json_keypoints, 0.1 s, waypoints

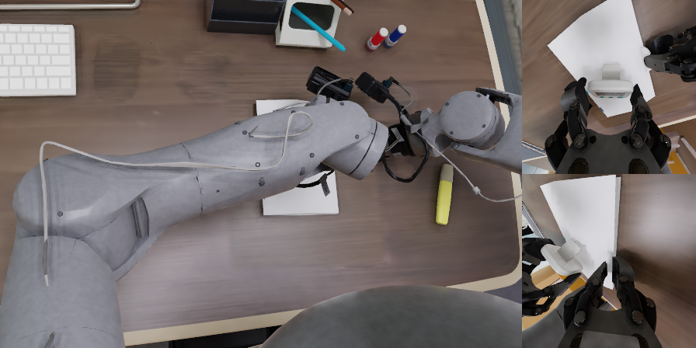R 360 -157 21, 2 64 -77, -2 -77 -64, 8. L 359 -73 61, 19 -10 -98, -48 -88 0, 72. Camera 155 186 850, 20 -23 -95, -9 -97 21
{"right": {"points": [357.4, -234.6, 112.9, 360.5, -146.8, 29.9, 360.0, -168.2, 12.0]}, "left": {"points": [335.8, -60.6, 178.6, 336.5, -113.3, 61.3, 380.6, -32.4, 61.5]}}

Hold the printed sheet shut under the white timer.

{"right": {"points": [357.2, -233.4, 113.9, 360.5, -149.8, 27.3, 360.1, -165.3, 14.6]}, "left": {"points": [334.1, -62.7, 163.9, 337.8, -110.0, 46.5, 375.7, -38.7, 46.8]}}
